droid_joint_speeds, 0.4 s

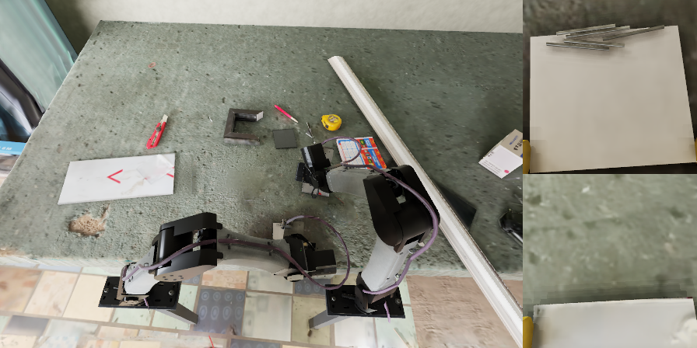R joints 23 105 54 -8 23 28, 395 -208 21, 59 -16 -79, -21 -98 5, 90. L joints -83 125 86 -44 -35 -78, 143 -100 13, 58 -3 -82, -5 -100 0, 90. Camera -125 -12 835, 53 0 -84, 3 -100 2

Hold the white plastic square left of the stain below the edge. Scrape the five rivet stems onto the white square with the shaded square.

[0.07, 0.27, 0.77, -1.27, -0.44, 0.10, 0.20, 0.00, 0.00, -0.01, 0.00, 0.00, 0.00, 0.20]
